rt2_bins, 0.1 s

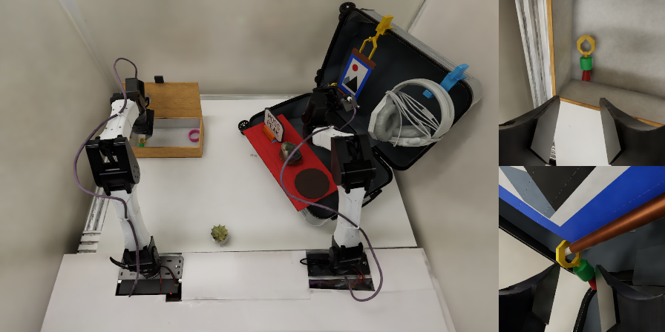R 604 -331 208, 75 -66 4, -39 -49 -78, 43. L 470 405 109, 33 31 -89, 9 -95 -29, 47. Camera -180 5 950, 52 -2 -86, -2 -100 2

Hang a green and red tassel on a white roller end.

0 128 128 128 128 128 128 125 128 128 128 128 128 128 113
